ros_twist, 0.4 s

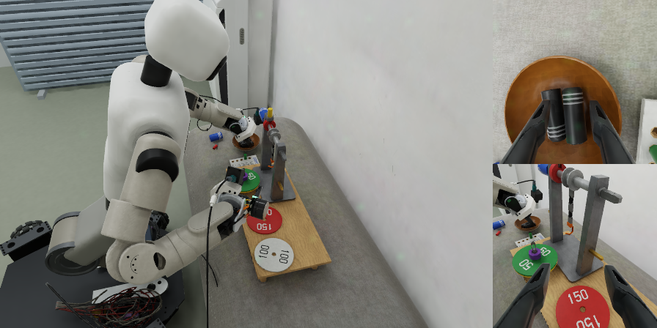R 197 -146 243, 60 78 -20, 80 -61 2, 46. L 315 291 40, 46 25 -85, 5 -96 -26, 33. Camera 41 -712 827, 19 73 -66, 97 -25 0

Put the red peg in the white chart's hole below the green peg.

right_twist: {linear: {x: 0.000, y: 0.000, z: 0.000}, angular: {x: 0.00, y: 0.00, z: 0.00}}
right_gripper: {position: 0.046}
left_twist: {linear: {x: -0.015, y: -0.010, z: 0.062}, angular: {x: 0.00, y: 0.00, z: 0.00}}
left_gripper: {position: 0.033}
